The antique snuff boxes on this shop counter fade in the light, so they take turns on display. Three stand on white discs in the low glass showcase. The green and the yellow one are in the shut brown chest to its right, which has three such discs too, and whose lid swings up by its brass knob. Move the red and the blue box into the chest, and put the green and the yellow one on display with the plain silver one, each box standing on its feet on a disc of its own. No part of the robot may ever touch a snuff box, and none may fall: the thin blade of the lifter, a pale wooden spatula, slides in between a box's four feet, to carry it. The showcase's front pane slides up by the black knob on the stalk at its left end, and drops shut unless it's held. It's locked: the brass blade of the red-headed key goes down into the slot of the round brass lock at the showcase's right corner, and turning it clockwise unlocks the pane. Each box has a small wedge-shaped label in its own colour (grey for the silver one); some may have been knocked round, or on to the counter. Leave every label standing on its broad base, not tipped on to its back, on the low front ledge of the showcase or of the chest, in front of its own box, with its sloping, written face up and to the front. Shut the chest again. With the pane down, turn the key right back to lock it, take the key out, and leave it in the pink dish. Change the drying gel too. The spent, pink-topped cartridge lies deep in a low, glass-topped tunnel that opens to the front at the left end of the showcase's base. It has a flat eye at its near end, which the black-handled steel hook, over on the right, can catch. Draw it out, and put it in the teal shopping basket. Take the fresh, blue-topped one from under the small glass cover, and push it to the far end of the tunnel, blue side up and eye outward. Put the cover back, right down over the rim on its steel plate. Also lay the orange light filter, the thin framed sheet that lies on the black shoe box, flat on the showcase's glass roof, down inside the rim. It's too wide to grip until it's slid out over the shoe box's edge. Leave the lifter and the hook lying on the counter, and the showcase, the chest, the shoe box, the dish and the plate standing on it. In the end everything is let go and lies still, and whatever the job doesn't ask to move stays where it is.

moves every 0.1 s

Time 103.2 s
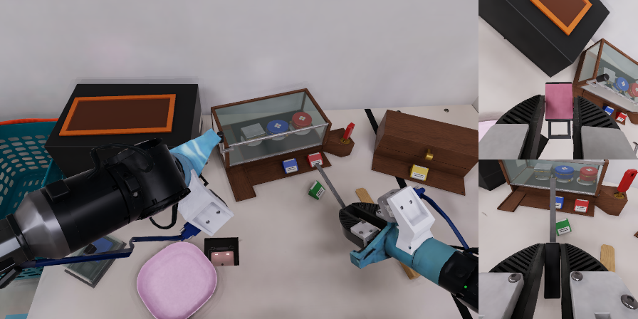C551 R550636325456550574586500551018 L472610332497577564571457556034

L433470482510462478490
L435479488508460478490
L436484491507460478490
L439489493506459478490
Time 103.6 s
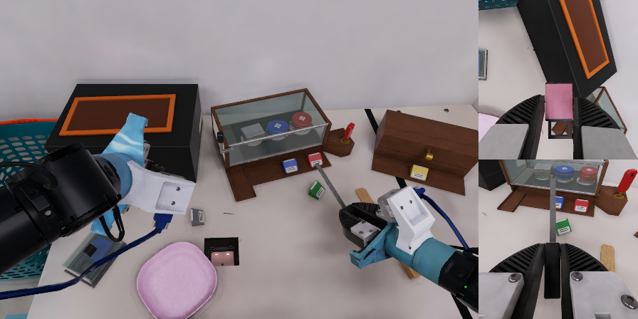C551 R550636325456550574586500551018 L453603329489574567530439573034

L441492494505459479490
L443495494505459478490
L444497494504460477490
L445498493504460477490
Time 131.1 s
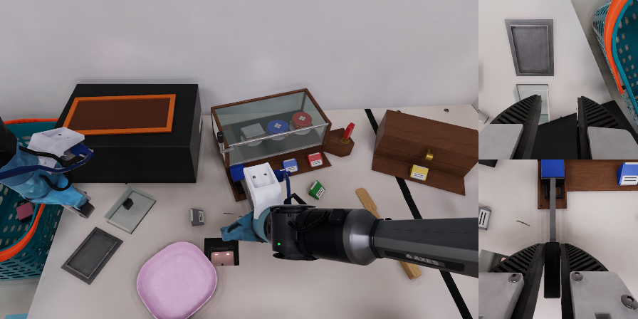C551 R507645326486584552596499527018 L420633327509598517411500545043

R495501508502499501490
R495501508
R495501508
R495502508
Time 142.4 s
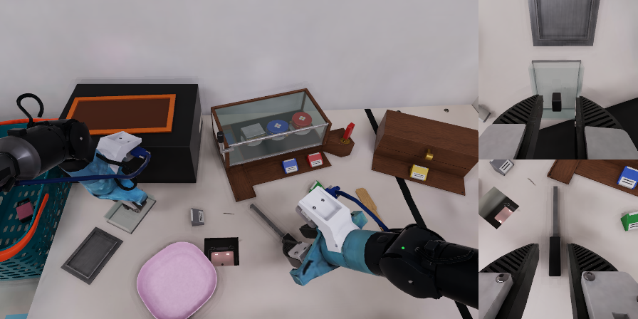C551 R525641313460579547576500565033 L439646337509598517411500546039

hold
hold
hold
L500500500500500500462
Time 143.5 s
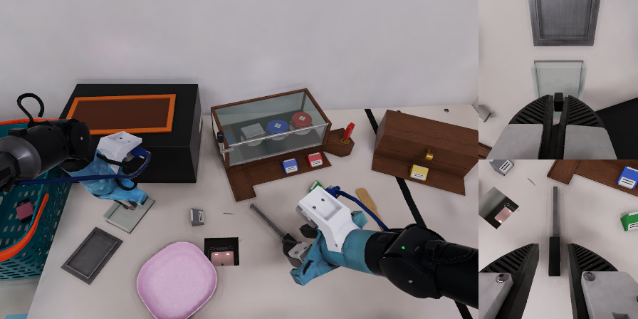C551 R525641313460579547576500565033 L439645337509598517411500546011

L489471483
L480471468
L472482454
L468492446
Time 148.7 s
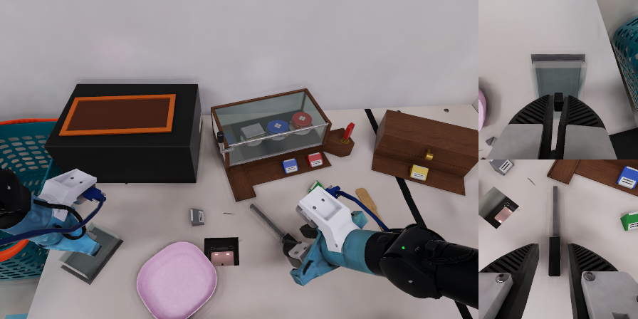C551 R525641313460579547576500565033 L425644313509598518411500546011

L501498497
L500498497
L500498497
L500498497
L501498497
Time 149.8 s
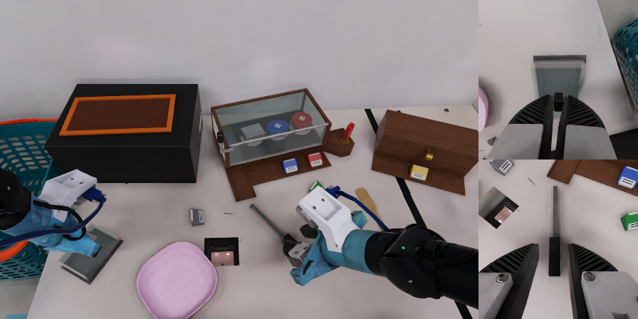C551 R525641313460579547576500565033 L426644312509598517411500546011

L500504500
L500505501
L499506502
L499507502
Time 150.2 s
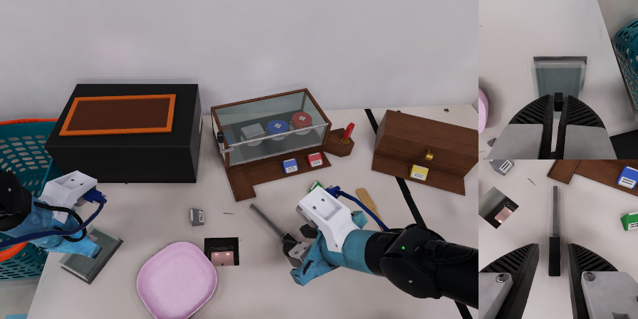C551 R525641313460579547576500565033 L426644312509598518411500546011

L499506501
L499505501
L500505501
L500504501
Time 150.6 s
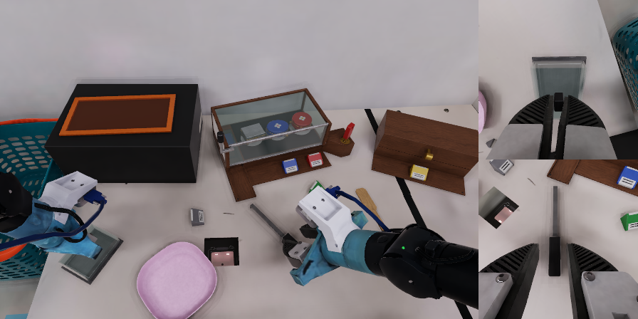C551 R525641313460579547576500565033 L425645312509598518411499546011

L500504501
L500503501
L500502501
L500502501
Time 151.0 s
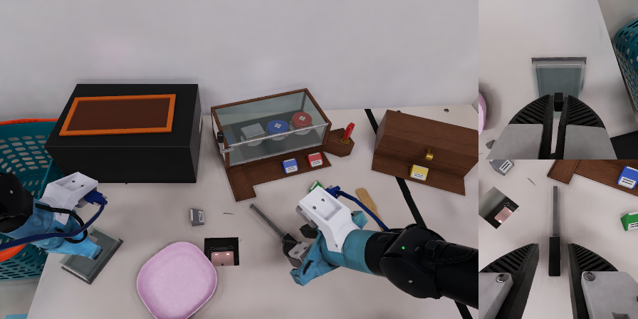C551 R525641313460579547576500565033 L425645312509598518411499546011

hold
hold
L500502501500500500527
L500501501500500500527
L500501500500500500520
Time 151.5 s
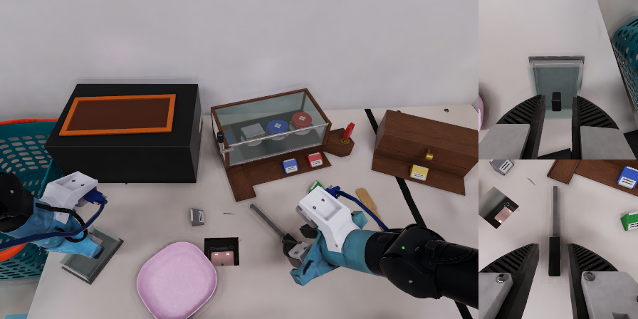C551 R525641313460579547576500565033 L425645313508598519411499546034

L501501498
L501500497
L501500497
L501500498
R507499509499500499500 L501486497500500499500
R512495518500500500500 L501486497
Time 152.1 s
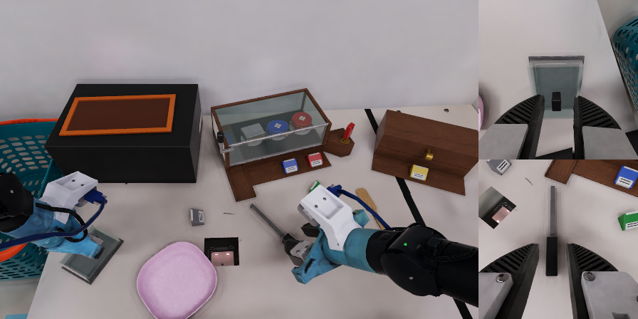C551 R526641314461579547576499565033 L425645312509598518411500546035

R519492530 L500472499501499500500
R513492526 L499474503
R520488539500496500500 L493456504509490500500
R530485553499495499500 L487443501514482500500
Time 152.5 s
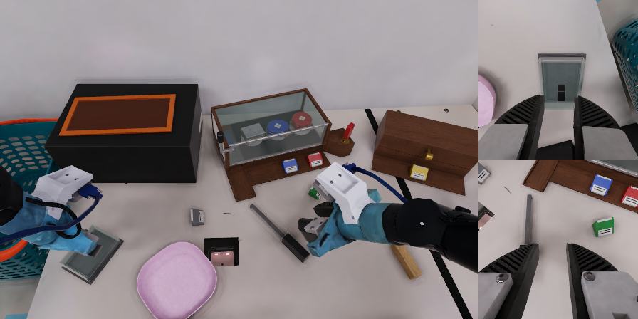C551 R534638325461579547577499564033 L426637311510597520410500543035

R538481565499493499500 L485442500515480500500
R540479569500493500500 L487450499513481500500
R540479568500493501505 L491468500509488500500
R541480568499493501505 L494480502506493501500
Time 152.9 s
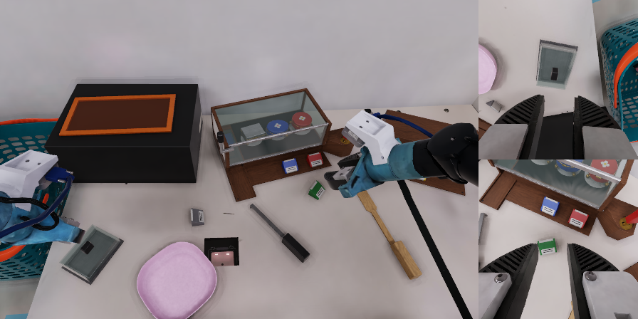C551 R550631349460579547574498567036 L423625310507595531404498527035

R540480566499493501500 L495488502504497502500
R539481563499493500500 L495489503503498502500
R533486550498494499500 L495489503503498502500
R526490540498495499500 L495490503503498502500
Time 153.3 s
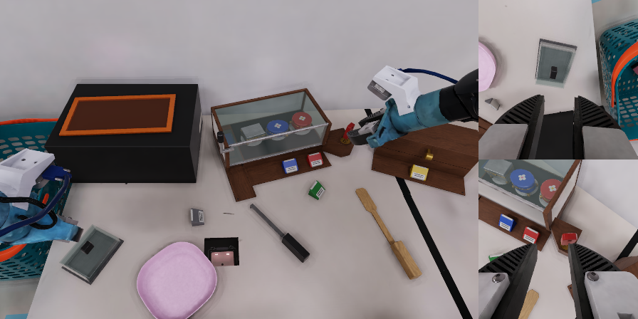C551 R564625370458578546571497570037 L423624310506595532403498525035

R514496521497496500500 L496492502503499502500
R505499507497497501500 L497495501
R499502499497498501500 L499497501
R498502498
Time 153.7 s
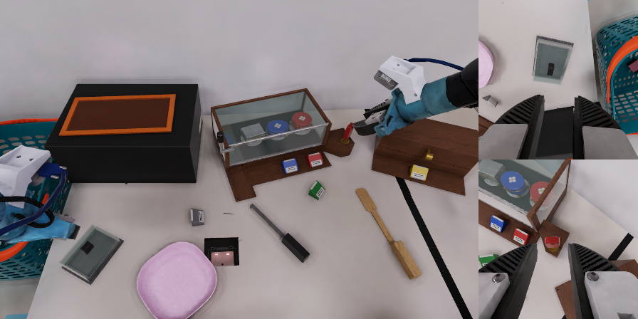C551 R566624374457579544570498571037 L422623311505594534403496524035

R498501499
R499501499
R499501498
hold
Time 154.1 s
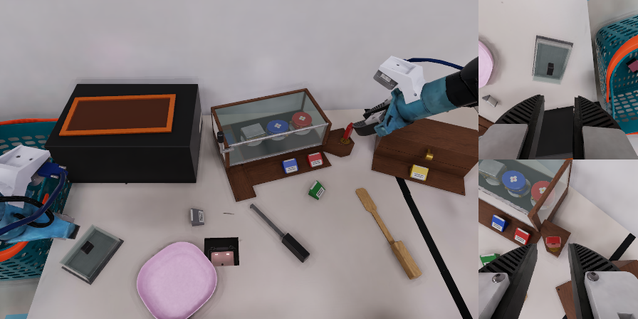C551 R566624374456579543570499572037 L422622311505594534403496524035

hold
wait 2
R496507502
R491515503
R488522504500499500496
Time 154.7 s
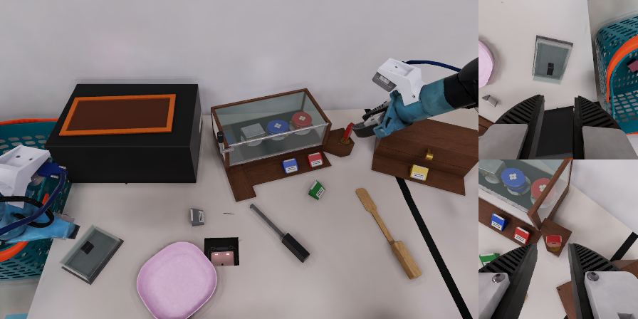C551 R566626374456580542570500572037 L422622311505594534403496524035

R487526506
R488524506
R490520506
R494512504
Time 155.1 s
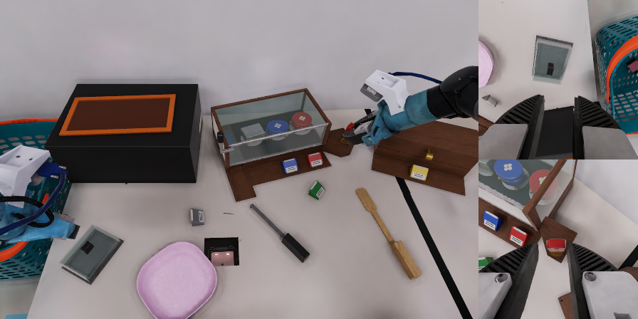C551 R563634375456580541569500573034 L422622311505594534403496524035

R495506503
R496502502
R496502501
R496502501
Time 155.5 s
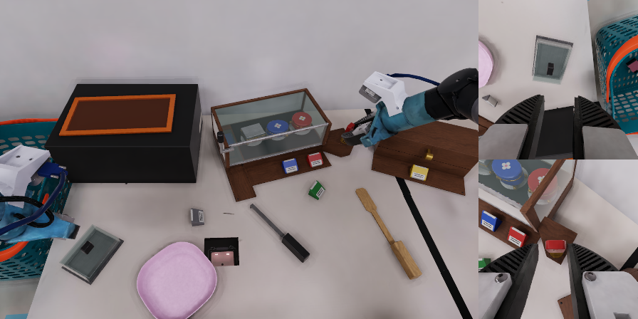C551 R563634376456580541569500572034 L422622311505594534403496524035

R496502501
R497501500
hold
hold
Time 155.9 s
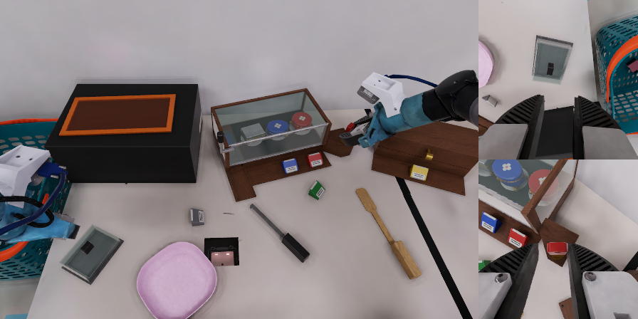C551 R562635376456579542569500572034 L422622311505594534403496524035

hold
hold
R500499500500500500466
R500499500500500500466
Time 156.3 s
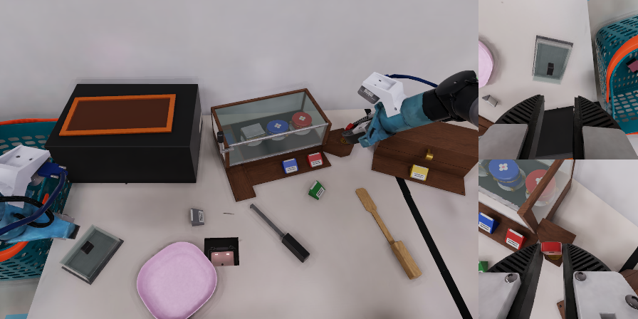C551 R563635376457579543570499572022 L422622311505594534403496524035

R498500499500500500478
R499500498500500500479
R499500499500500500479
R498500498499507501490
R499500499500514501490
R499500499499521501490
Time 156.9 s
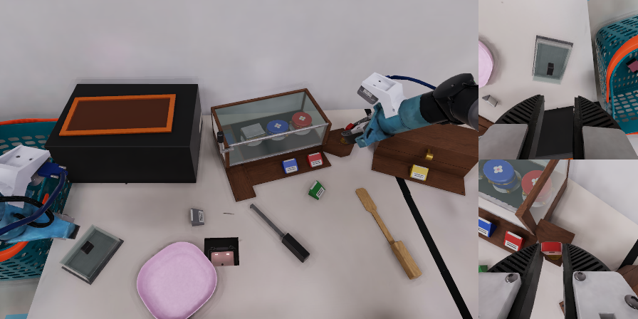C551 R563635376461579547576499565022 L422622311505594534403496524035

R499500499499524501490
R499500500500526501490
R499500500500526501490
R499500499500526501490
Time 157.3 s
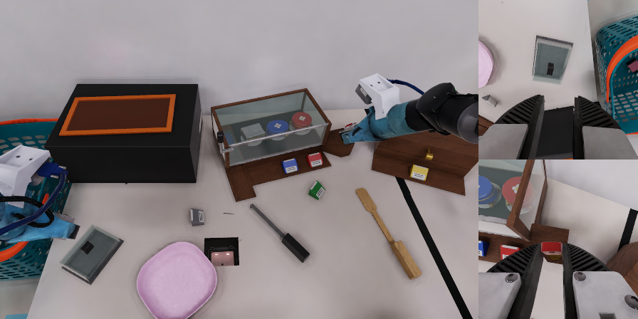C551 R562635377475579556591499541022 L422622311505594534403496524035

R499500499499525501490
R499499499500524501490
R499499499500523501490
R499500499500524501490
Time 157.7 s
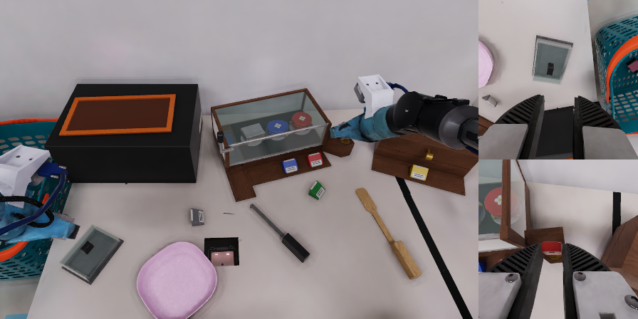C551 R562635377491579561599500515022 L422622311505594534403496524035

R499500499500524501490
R500500499500526501490
R500500499500528500490
R501500499499525500490
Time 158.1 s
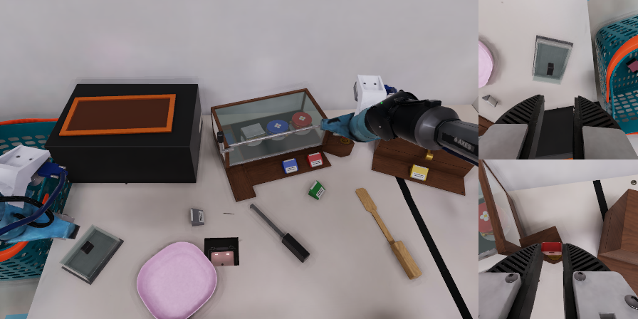C551 R562635377508579561599500487022 L422622311505594534403496524035

R501499499499522500490
R502499499499513500490
R501499499500507499490
R500499500500503499490
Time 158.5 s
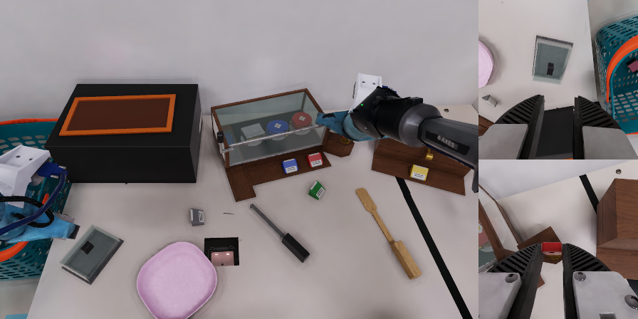C551 R562634377516579560596501473022 L422622311505594534403496524035

hold
hold
hold
hold
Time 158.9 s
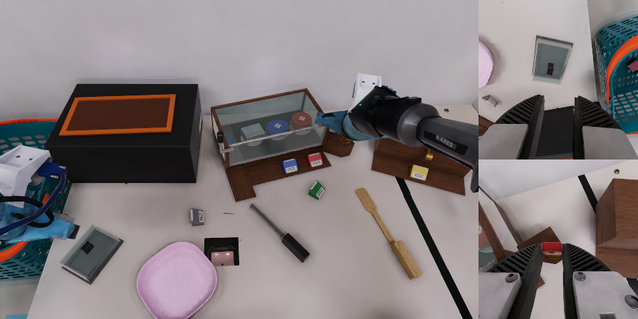C551 R562634377517579559596500472022 L422622311505594534403496524035

R500500500500500499514
R500500500500500499513
R499500500500499500511
R496499504
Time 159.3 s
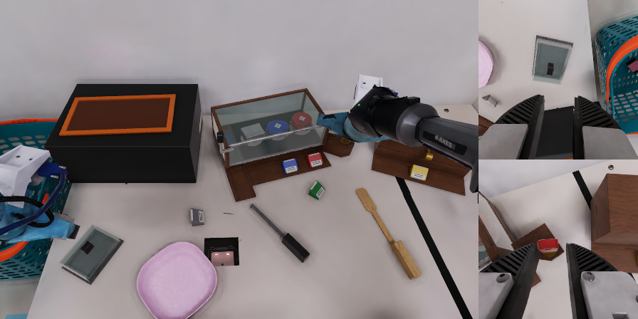C551 R564635376519580557595498470032 L422622311505594534403496524035

R496498504502497501500
R496499504
R496499504
R496486499
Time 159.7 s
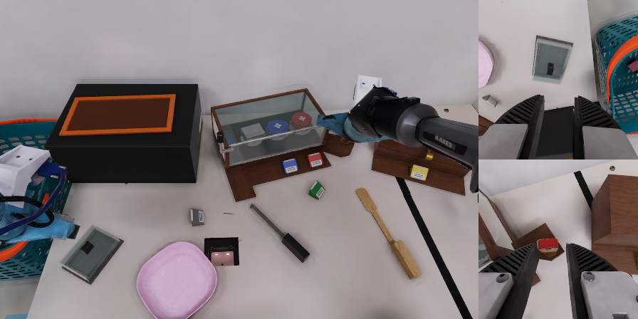C551 R564635376519580557596498471033 L422622311505594534403496524035

R495474494
R508464478501501501500
R523458463500503501500
R546469449498505500506
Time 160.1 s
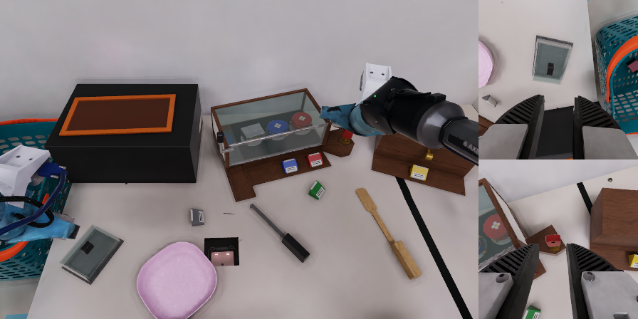C551 R563623371515577562597502475034 L422622311505594534403496524035

R563484440495507499506
R577501451493508498506
R582510464493508499500
R577518486494507499500
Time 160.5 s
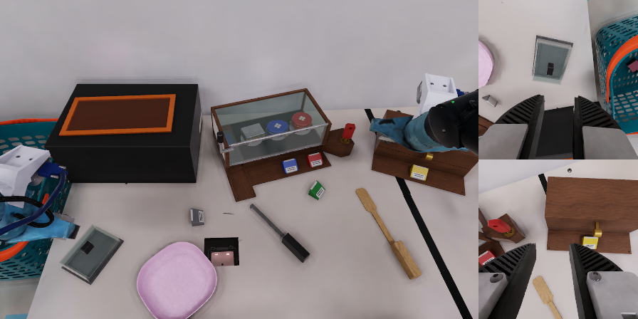C551 R585622357519580557595500468040 L422622311505594534403496524035

R570522500495506500500
R553520507497504500500
R540516507497503500500
R524508504
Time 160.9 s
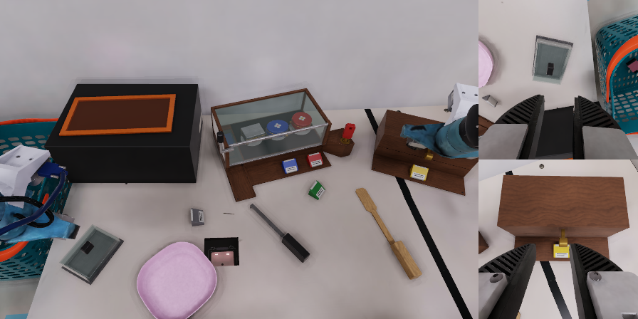C551 R601628359521582554594499465040 L422622311505594534403496524035

R513502501
R507500498
R506500497
R506501496
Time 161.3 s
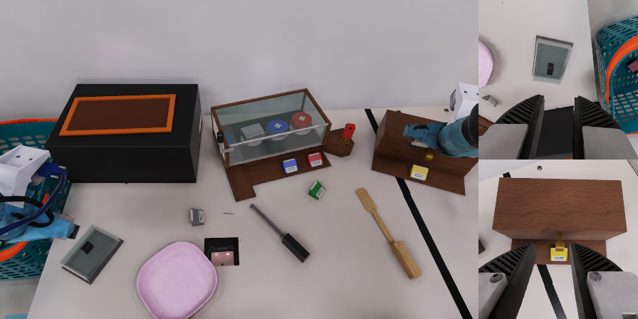C551 R602628360521581554594499466040 L422622311505594534403496524035

R506501496
R505501496
R503501497
R501502497
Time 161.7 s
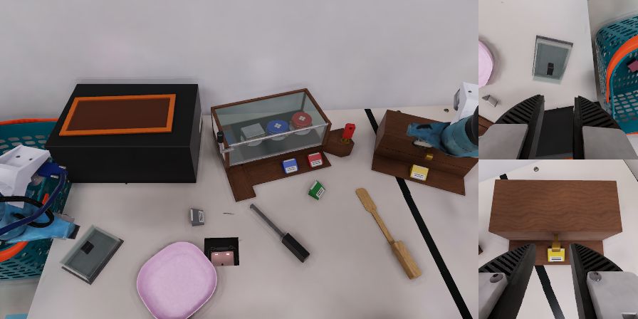C551 R604628359522581554593499464040 L422622311504594534403496524035

R500502497
R500501498
hold
hold
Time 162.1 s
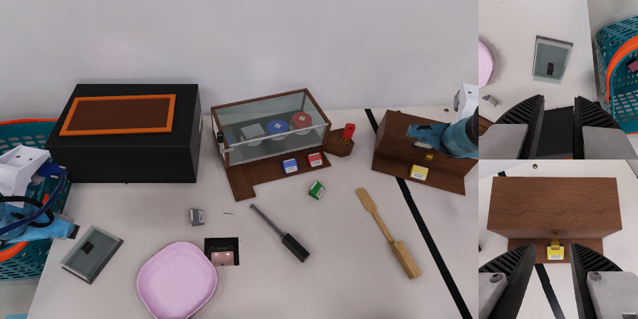C551 R604629359522582553593499464040 L422622311504594534403496524035

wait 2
R501509501
R502518502
R503526505501501501500
R504532506
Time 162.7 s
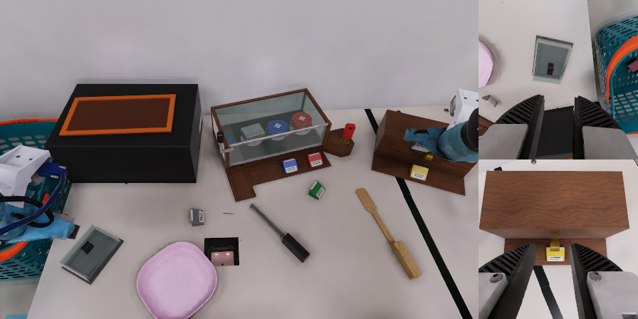C551 R604634360521582553593500464040 L422622311504594534403496524035

R504527508
R504521508
R503512506
R502506503
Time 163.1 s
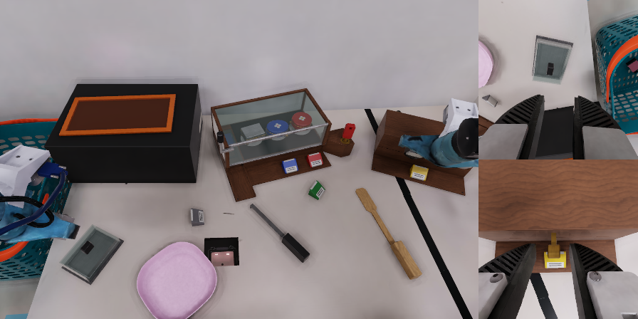C551 R605640362521583552593500463040 L422622311504594534403496524035

R501502501
hold
hold
R500501500500500499460
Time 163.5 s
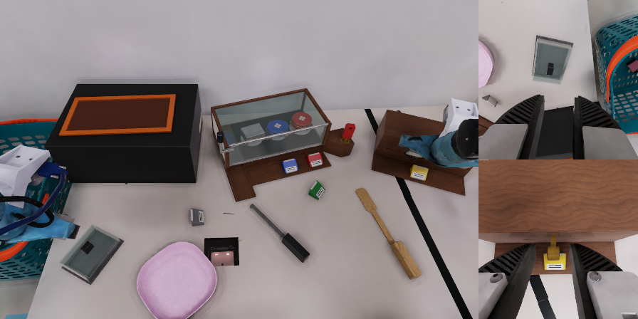C551 R605640362521582553593500463034 L422622311504594534403496524035

R500501499500500499460
R500501499500500500473
R499501499500499500487
R499501500499499500487
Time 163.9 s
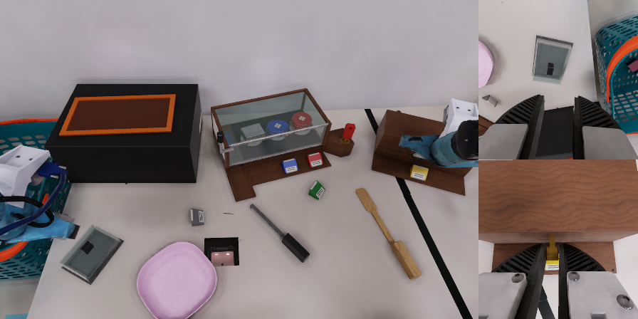C551 R606640362522582553593500463014 L422622311504594534403496524035

R499501500499500500487
R501489504501500499490
R502477508502500499490
R505466514504500498490
R507458520505500498490
R510453527508500497490
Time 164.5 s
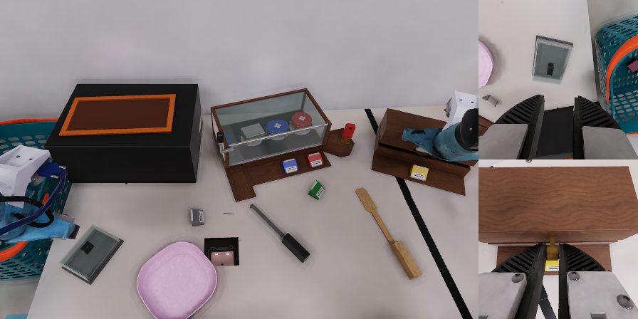C551 R606636363522583552593499462014 L422622311504594534403496524035

R512450534510499497490
R515452541511499496490
R517456545512499496490
R516468544510500497490
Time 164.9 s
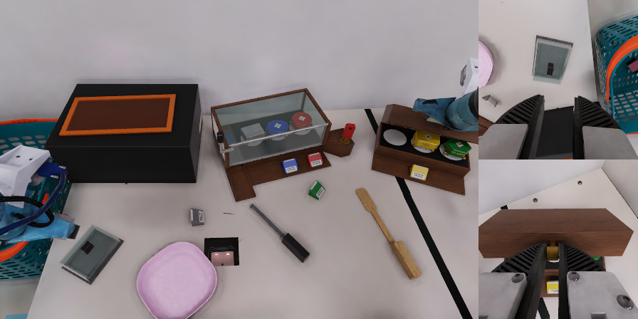C551 R611622375524576560593499463014 L422622311504594534403496524035

R515479539506500498490
R515486538505500498490
R514491537504500498490
R514497537504500498490
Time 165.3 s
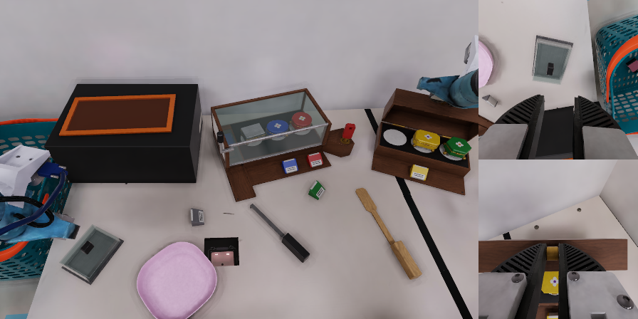C551 R616617388526571565593500463014 L422622311504594534403496524035

R514500537504500499490
R512503532503500499490
R511505528503500499490
R507504517
